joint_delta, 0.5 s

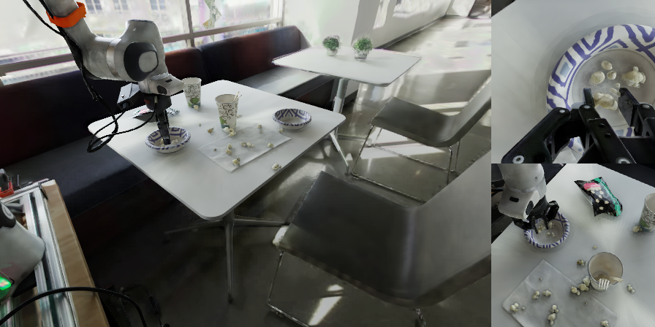R joints 8 20 16 -138 -12 156 57, 446 214 39, 0 0 -100, 39 92 0, 33. Camera 189 -521 463, 51 63 -59, 77 -63 -1

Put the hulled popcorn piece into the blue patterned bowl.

R501505500505499495500499
